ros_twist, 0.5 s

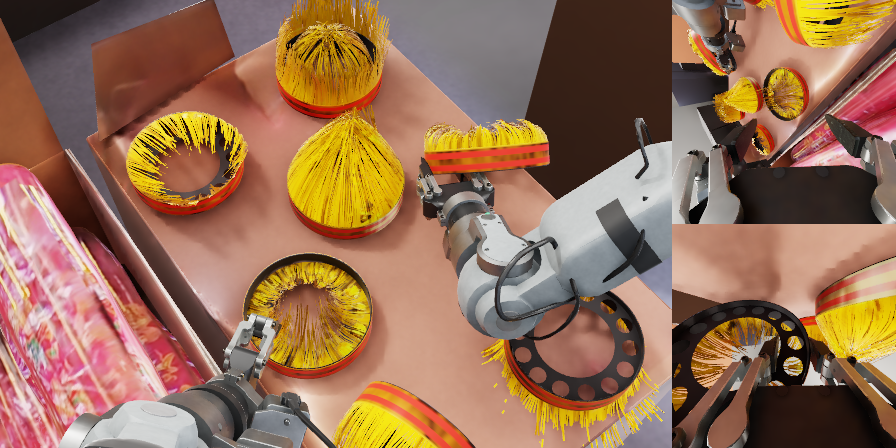R 601 -123 814, 90 -20 -39, 22 98 0, 40. L 377 201 892, 50 -41 -76, -58 49 -65, 89. Camera 34 260 1710, 49 -20 -85, -38 -93 0

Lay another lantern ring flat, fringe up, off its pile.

right_twist: {linear: {x: -0.036, y: 0.008, z: -0.003}, angular: {x: 0.03, y: 0.13, z: 0.00}}
right_gripper: {position: 0.070}
left_twist: {linear: {x: 0.000, y: 0.000, z: 0.000}, angular: {x: 0.00, y: 0.00, z: 0.00}}
left_gripper: {position: 0.090}
